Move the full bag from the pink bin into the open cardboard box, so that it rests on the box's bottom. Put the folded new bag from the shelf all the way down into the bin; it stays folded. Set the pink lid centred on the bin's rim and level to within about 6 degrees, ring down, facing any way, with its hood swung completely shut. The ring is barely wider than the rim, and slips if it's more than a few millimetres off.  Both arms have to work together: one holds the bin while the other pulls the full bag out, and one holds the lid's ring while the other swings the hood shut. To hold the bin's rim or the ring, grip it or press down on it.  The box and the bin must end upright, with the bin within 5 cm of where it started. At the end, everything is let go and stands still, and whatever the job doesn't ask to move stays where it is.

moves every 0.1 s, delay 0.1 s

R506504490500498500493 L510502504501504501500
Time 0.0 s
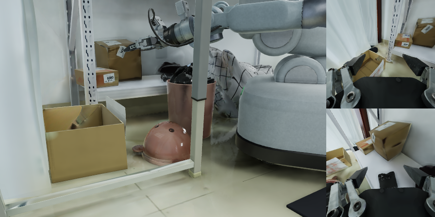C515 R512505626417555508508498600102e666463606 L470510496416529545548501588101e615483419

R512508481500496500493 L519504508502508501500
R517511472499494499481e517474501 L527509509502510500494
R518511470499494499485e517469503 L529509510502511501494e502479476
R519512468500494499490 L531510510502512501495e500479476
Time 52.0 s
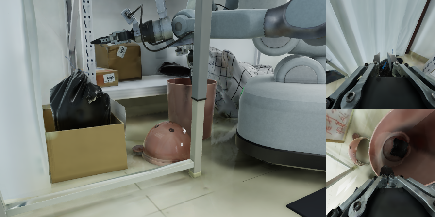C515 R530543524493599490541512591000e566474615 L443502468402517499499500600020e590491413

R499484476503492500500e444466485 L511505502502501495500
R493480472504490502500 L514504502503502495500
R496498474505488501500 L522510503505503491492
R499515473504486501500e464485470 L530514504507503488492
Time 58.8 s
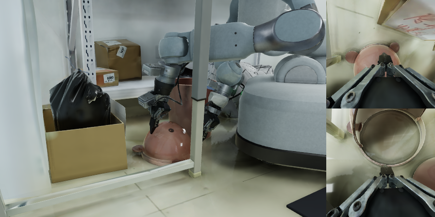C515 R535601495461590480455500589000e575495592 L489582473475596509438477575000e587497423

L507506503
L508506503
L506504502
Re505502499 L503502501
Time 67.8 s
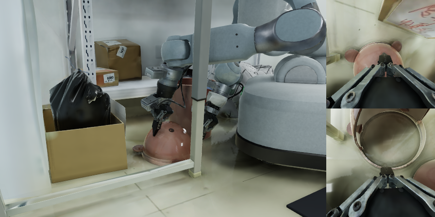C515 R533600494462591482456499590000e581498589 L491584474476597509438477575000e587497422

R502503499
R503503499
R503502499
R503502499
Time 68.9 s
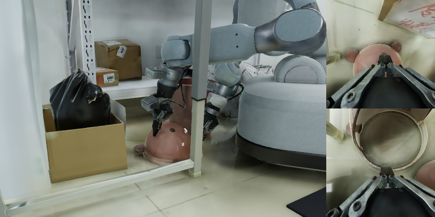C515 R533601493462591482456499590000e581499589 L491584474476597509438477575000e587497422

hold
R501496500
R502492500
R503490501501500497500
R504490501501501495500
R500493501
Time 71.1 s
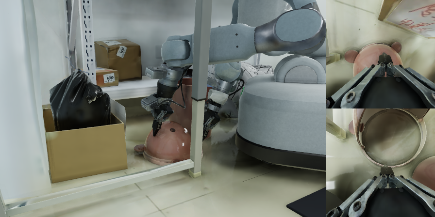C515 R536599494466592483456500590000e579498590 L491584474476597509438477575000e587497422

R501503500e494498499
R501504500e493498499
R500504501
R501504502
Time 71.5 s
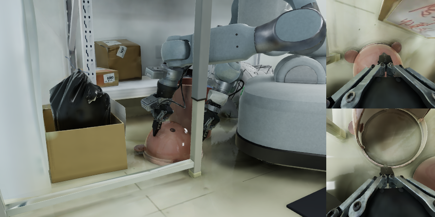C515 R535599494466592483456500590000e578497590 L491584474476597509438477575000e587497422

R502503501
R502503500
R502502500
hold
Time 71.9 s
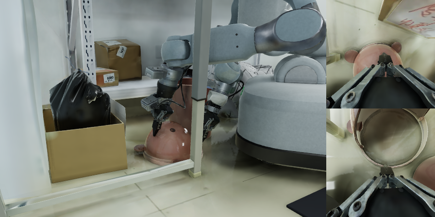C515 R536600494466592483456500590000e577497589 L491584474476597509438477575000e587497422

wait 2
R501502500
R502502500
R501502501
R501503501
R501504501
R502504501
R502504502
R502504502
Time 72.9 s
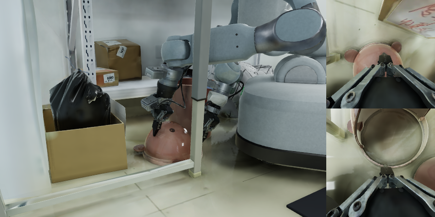C515 R535600493465592483456500590000e577497589 L491584474476597509438477575000e587497422

R502504502
R503504503
R503504503
R503504503
R503504503
R503504503
R503504503 L503496506
R503504503 L506495511
R503504503 L504498510
R503504503 L503501506
R503504503 L506498508501504499500
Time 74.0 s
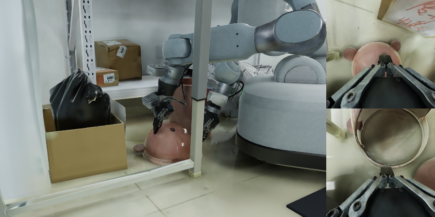C515 R535600493465592483456501590000e577497589 L492583475475596509437477575000e588497423

R503504503 L509494511501507499500
R503504503 L512492514501509500500
R503504503 L513493515501510500500
R503504503 L513494515501510500500
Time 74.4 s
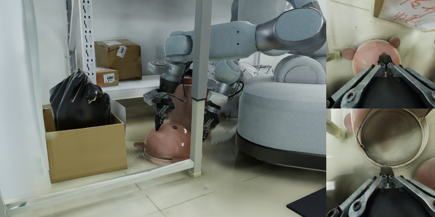C515 R535600493465592483456501590000e577497589 L494580478475596511444477580000e588496421

R503504503 L514495515501509500500
R503504503 L515495515501509500500
R503504503 L516496515501509499500
R503504503 L516497515501510499500
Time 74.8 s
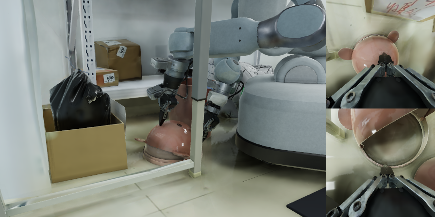C515 R535600493465592483456501590000e577497589 L498577484476596515456475586000e587495418

R503504503 L516498514500510500500e494494487
R503504503 L512500509500506500500e493494488
R503504503 L511501508500505499500
R503504503 L511501507500505499500
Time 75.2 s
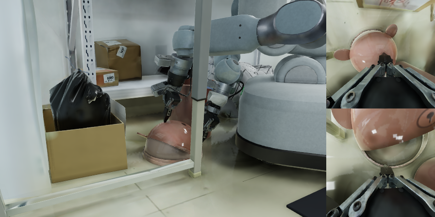C515 R535600493465592483456501590000e577497589 L501576488477596518464474590000e586493415

R503504503 L511500508500506499500
R503504503 L508500504500504499500
R503504503 L506501503500503500500e492495491
R503504503 L506503504500504500500e490495490
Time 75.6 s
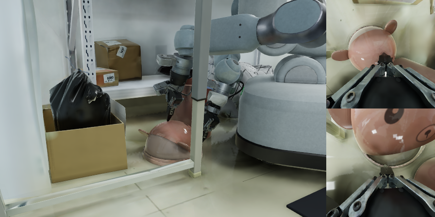C515 R535600493465592483456501590000e577497589 L504575490478596519469474591000e585493414

R503504503 L507503506500505500500
R503504503 L507503506500504499500
R503504503 L505501503
R503504503 L503501500
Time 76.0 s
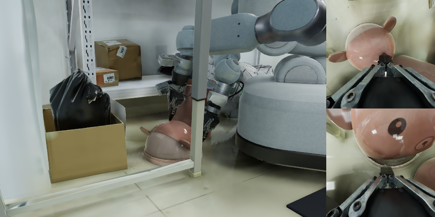C515 R535600493465592483456501590000e577497589 L506576493479595521473474593000e583491411

R503504503 L502501499e495497495
R503504503 L502501500e495497494
R503504503
R503504503 L500500500
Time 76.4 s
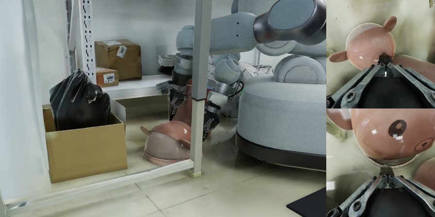C515 R535600493465592483456501590000e577497589 L506576493479596521473474593000e582491410

R503504503 L500500500
R503504503
R503504503
R503504503
R503504503
R503504503
R503504503
R503504503
R503504503
R503504503
R503504503
R503504503 L502501502500502500500
R503504503 L505503505500504500500
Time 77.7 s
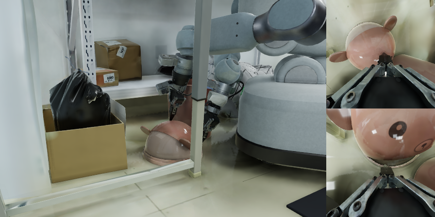C515 R535600493465592483456501590000e577497589 L506576493480596521474474593000e581491410

R503504503 L507504507499505500500
R503504503 L507504507499505499500
R503504503 L507504507498505499500e489500499
R503504503 L507505507498505499500e487500498
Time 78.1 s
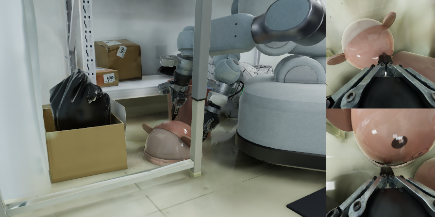C515 R535600493465592483456500590000e577497589 L509577497482596521481475595000e579491411

R502500502 L506505506499505499500
R502496500 L505504505499504499500
R509494502503500495500 L505504504499504500500
R514492503504500492500 L505505505498504500500
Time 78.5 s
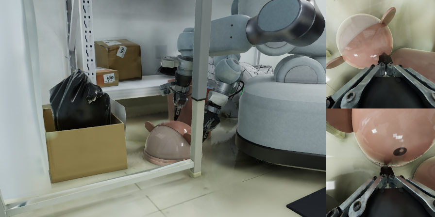C515 R537600494467593484456500590000e577497589 L511578499484596521486476596000e576492410

R508494500502500496500 L501496504e486499497
R502497498 L496487503e484497495
Re490496501 L492477497501502503514
Re488495501 L494473494502504504506
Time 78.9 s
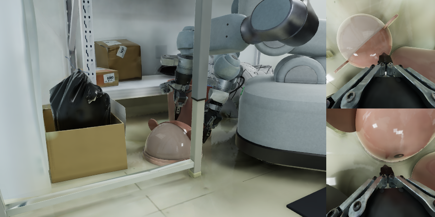C515 R540599494473595486457500590000e577497589 L511575499484597520489478597001e572489407

R498499501 L500480480501507508506
L505488471502509512500
L511495472501508509500e507459460
L511495472501508509505
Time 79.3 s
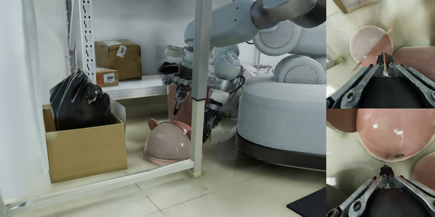C515 R539598494472595486456500590000e575496589 L511569489474594524502476597005e573477395

L509494470502509511505
Re492496501 L512497470501508509500
Re492496501 L513498471500509511506
R498499500 L515498469501511514505
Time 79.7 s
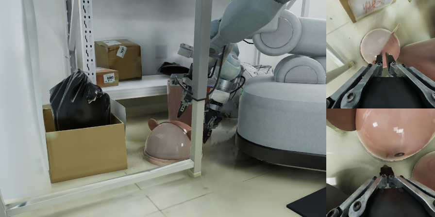C515 R539598494472595487456500590000e574496589 L512567478461587530518475595011e573459383

L522504473501512513510
L523509477500513513507
L525512485501513514511
L527515487501512514508
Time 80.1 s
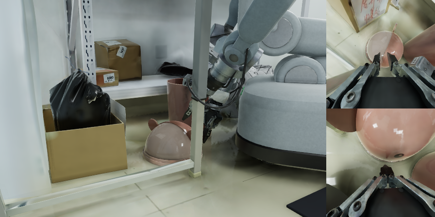C515 R539598494472595487456500590000e573496589 L518567471449576541541480589022e573447378

L526516490500510512511
L522514491500509510508
L517511493501507508505
L511508494500504504500
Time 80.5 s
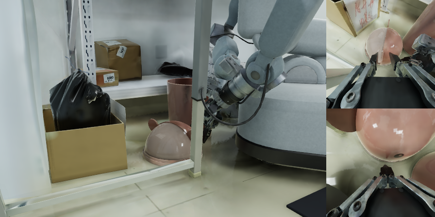C515 R539598494472595487456500590000e573496589 L525571469443567548554486583032e578448378

L509506496500503504506
L507503499500504505506e512504503
L510506497500504504505
L507504496500504505500
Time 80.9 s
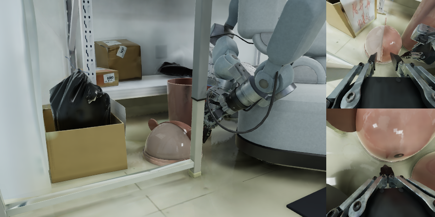C515 R539598494472595487456500590000e572495589 L529573468441562552560489580039e581450379

L507505496500504505500
Re495498500 L509505497500504504500
Re495498500 L506504499500503502500
L502502500
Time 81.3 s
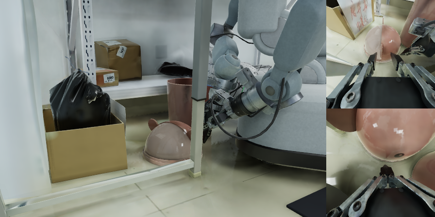C515 R539598494472595487456500590000e572495589 L531574466441559555564493577039e584451380

Le507501502
Le507501502
hold
hold
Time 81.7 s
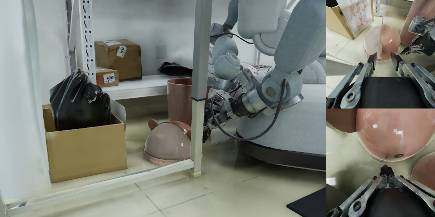C515 R539598494472595487456500590000e571495589 L531574466441559555564493576039e585451380

hold
hold
hold
hold
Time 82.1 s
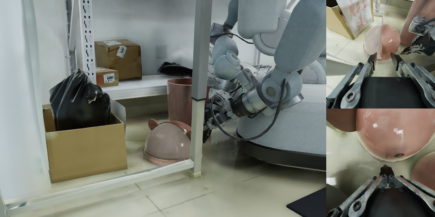C515 R539598494472595487456500590000e571495589 L531574466441559555564493576039e585452380

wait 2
R500491499501502497500 L497503501
R499483499502505494500 L494507502501501500500
R495470495502508491500 L489510502501502500500
R494464495502510489500 L488513501500502500500
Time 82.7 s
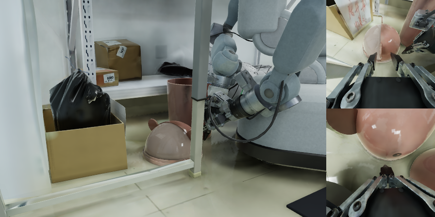C515 R540593495480598492462500593000e570495587 L529576467442558557566492575039e585453381

R493471494501507493500 L491510501
R493472496501507494500e482493493 L493509502500501500493
R497468499503509491500e476490493 L493509504500501500493e507510506
R490470498502507494500 L493507503500500500495e508509506
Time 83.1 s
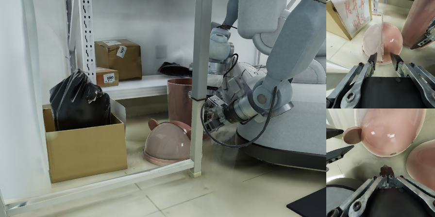C515 R540582494491600496473502596000e567494585 L527580469443558558567492574036e585456382

R490471500499508497500 L493505503500499500495
R492469505497511498500e486487513 L493506503
R490465505496511499500e481482516 L493506504
R487465508497510501500 L496504502500500500469
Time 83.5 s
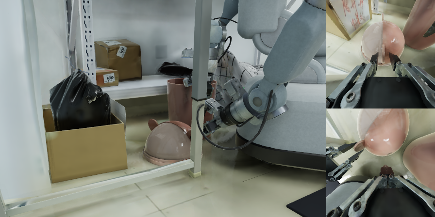C515 R537568495496600495488505599000e561490587 L524582470443558558567492574030e587460384

R490465508496511502500 L499502500500500500470
R490463507495511502500e491484521 L500501500500500500480
R493476504496507501500e484480516 L499501499500500500495
R490476505496506502500 L499502499500500500495
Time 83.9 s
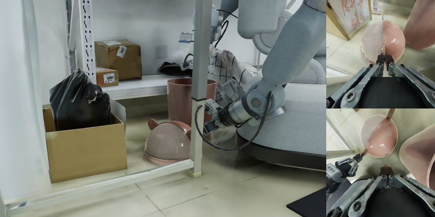C515 R533555497493599490502510599000e557484593 L524582471443558558567492574006e587460385

R493472508496509501500 L499502499500500500495
R489464509495512502500e492481519
R493476504496507502500e485478515 Le505501502
R491478508495508504500 Le506501502
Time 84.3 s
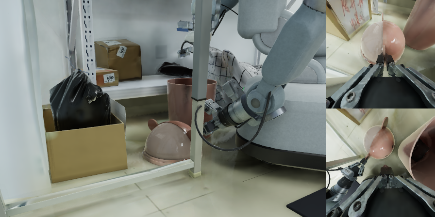C515 R531546500491599486514515598000e555479599 L524582471443558559567492573006e587461385

R493474513493513503500 L500501498
R493479509495509503500e499482521 L501501498
R496488508493508504500e504480526 L501501498
R496493516491511506500 L501501498
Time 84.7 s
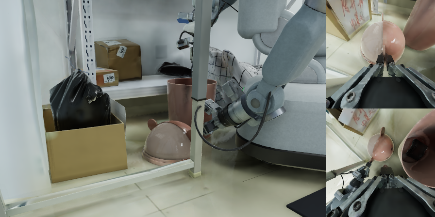C515 R528537503483596479527525593000e558473610 L524582471443558559567492574006e588461385

R499498522489513507500
R503500519488512508500
R504503520488513507500e549494535
R505503519488513506500e550493530
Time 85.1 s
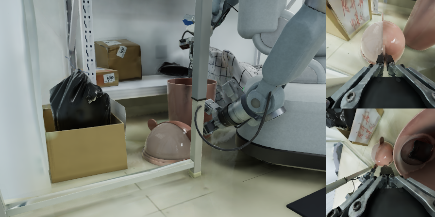C515 R526537512467589468540543581000e573469623 L524582471443558558567492574006e588461385

R503503520489513507500
R504504520489513507500
R504504520488513507500
R503504521488513507500
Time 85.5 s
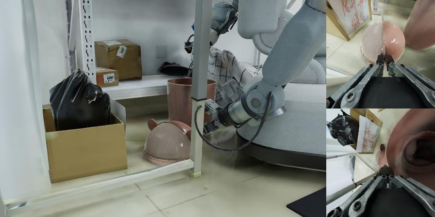C515 R525537520451578462548561563000e593466632 L524582471443558558567492574006e588461385

R503505521489513507500
R502506522489513507500
R504507523490513506500
R505507525490513506500e542494500 Le506501502
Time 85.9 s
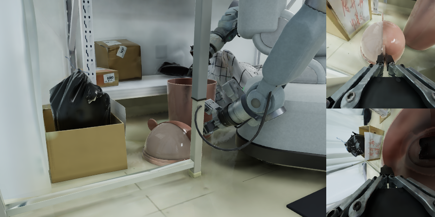C515 R525538528435565460550575543000e610461636 L524582471443558558567492574006e588461385

R514505524491511506500e544491500 Le506501502
R524507526492511505500
R532506522494508503500
R536505519496505502500
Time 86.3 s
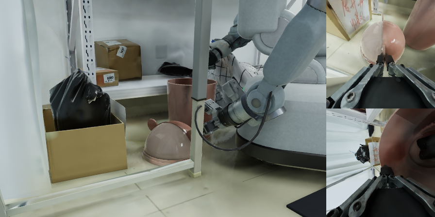C515 R531538535425555462548584527000e623457637 L524582471443558558567492574006e590461386

R535504516497504501500
R536505516497504501500e525483499
R536504516497504502500e524483499
R538504517497504501500
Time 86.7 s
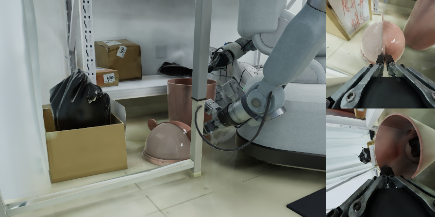C515 R544538541421550464546587519000e632450637 L524582471443558558567492574006e590461386

R524504511498503500500
R525504511498503500500
R530501513498503502500
R537505515498503501500
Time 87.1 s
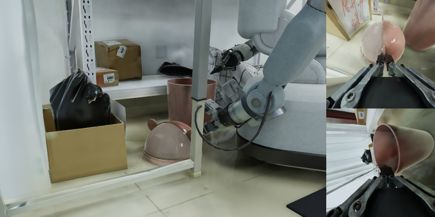C515 R556538547417546467544589512000e637445637 L524582471443558558567492574006e590461386

R526504510e511492498
R521504509499502500500e510494497
R518501509498502501500
R519503508499502501500
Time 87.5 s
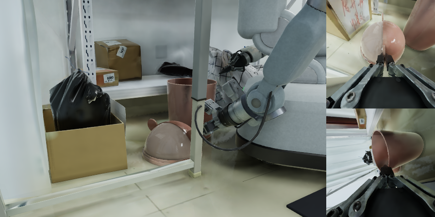C515 R565538550416543468543590508000e640442637 L524582471443558558567492574006e590461386

R516502507
R514502505499501500500
R511501505
R510502504
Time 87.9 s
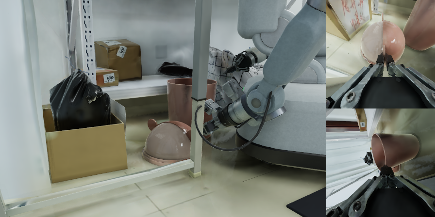C515 R569538552414542469542590506000e641441637 L524582471443558558567492574006e590461386

R509502504499501500500
R509501503 Le505501502
R510501502 Le506501502
R507501502e507497497
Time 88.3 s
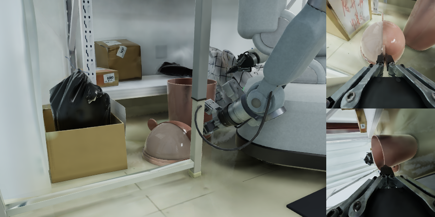C515 R572538553414541470542591505000e641440637 L524582471443558558567492574006e590461386

R504502502e507498497
R502502502
hold
hold
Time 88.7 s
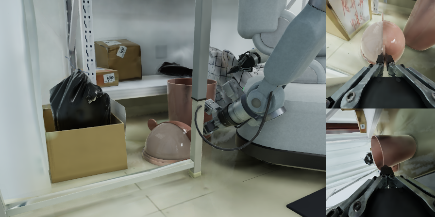C515 R573538554414542470542591505000e643440636 L524582471443558558567492574006e591461386

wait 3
L499491500
L498482500
L495468501
L492457506
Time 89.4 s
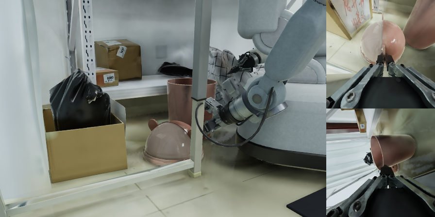C515 R573539554414542470542590505000e643440636 L524578468444560557567493574006e590456383

L494468508
L497484509
L498493506
L496494505
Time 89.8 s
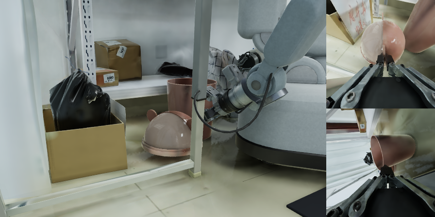C515 R573539554414542470542590505000e643440636 L523572469444560557567492574006e588451381

L496494505
L496494505
L497495504
L498497503
L499498502
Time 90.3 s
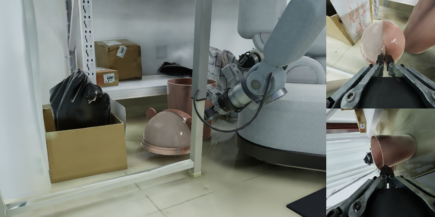C515 R573539554414542470542590505000e643440636 L523571470443559558567492574006e588450380

L499499501
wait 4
L507490497500498501495
L513480495501496503495
L527466492503494504495
L534457489504491504495
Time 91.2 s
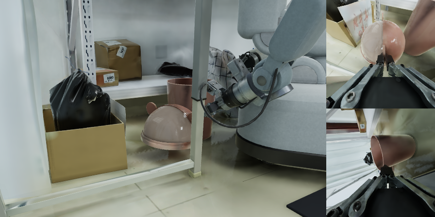C515 R573539554414542470542590505000e643440636 L525564468438555556564494576006e590446380

L540454488504491504495
L539453488504491505495e541462506
L538454487504490504495e548461512
L536454485503489504495
